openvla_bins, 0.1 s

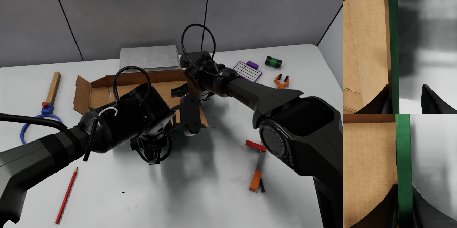R 73 -53 817, 2 17 99, 99 -10 0, 8. L -40 44 619, -3 23 97, 9 97 -23, 29. Camera 677, 0 -55 -84

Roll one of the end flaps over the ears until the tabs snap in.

128 128 128 128 128 128 0 128 128 128 128 128 128 77
